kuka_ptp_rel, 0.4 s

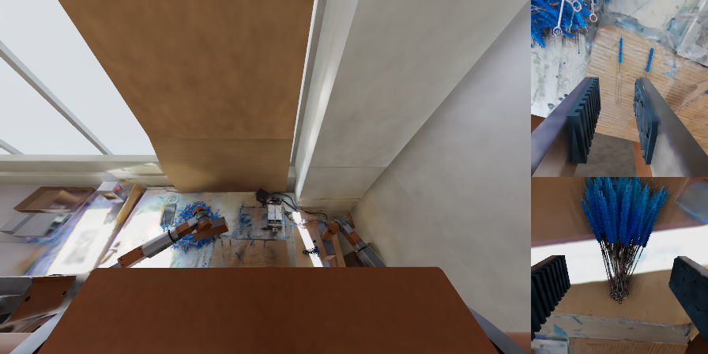R joints 109 -72 -118 -78 24 88 106, 320 -294 74, 0 0 -100, -100 -10 0, 70. L joints -99 -72 144 -101 -18 92 -72, 360 278 144, 0 0 -100, 30 -95 0, 23. Torso joints 425. Base. Camera 60 0 985, 66 0 -75, 0 -100 -1

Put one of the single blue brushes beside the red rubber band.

R: PTP_REL {A1 0.02, A2 0.20, A3 0.13, A4 -0.60, A5 0.11, A6 0.39, A7 0.12}
R: GRIP(70.0)
L: PTP_REL {A1 0.50, A2 -0.82, A3 -1.09, A4 1.42, A5 0.74, A6 -1.24, A7 2.03}
L: GRIP(22.4)
